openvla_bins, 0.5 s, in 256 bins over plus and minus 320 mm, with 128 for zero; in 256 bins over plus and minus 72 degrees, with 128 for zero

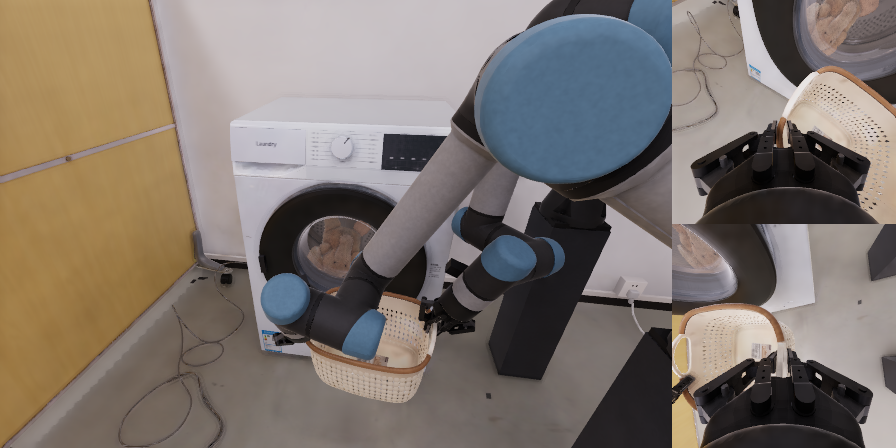R 226 244 754, -27 66 70, 90 42 -6, 12. L -66 256 743, 5 50 86, 92 -36 16, 16. Camera 1018, 0 -88 -48

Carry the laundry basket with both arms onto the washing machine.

134 73 105 128 121 124 1 135 78 97 128 121 124 1
